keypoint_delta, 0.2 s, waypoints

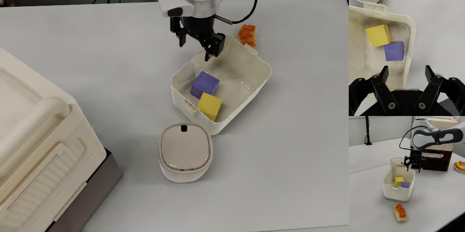R 70 681 490, 2 100 -1, -81 3 58, 78. Camera 864, 2 91 40, 100 -2 0

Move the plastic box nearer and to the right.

R509511510499496481508502505
